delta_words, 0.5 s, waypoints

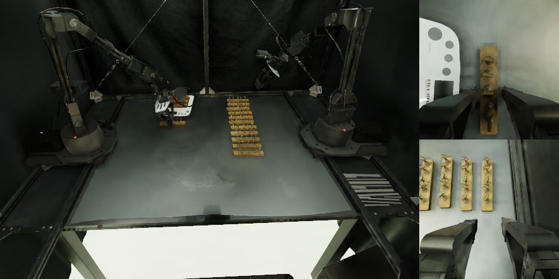R 236 499 1069, -64 77 0, 0 0 100, 27. L -173 574 859, 31 95 1, 1 1 -100, 30. Camera 588, 0 62 79, 100 1 0

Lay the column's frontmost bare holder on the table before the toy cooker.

R right 0 tipaway 0 close 1 L right 24 up 50 near 16 tipaway 0 close 3
